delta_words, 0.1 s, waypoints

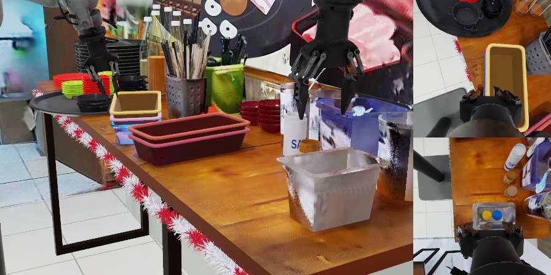R 191 198 841, -4 100 8, 91 0 42, 84. L -261 282 1412, 16 95 28, 97 -20 12, 29. Camera 392, 0 27 96, 100 0 0

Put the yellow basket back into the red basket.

R right 0 tipleft 1 open 1 L right 4 down 18 away 5 tipaway 0 open 1
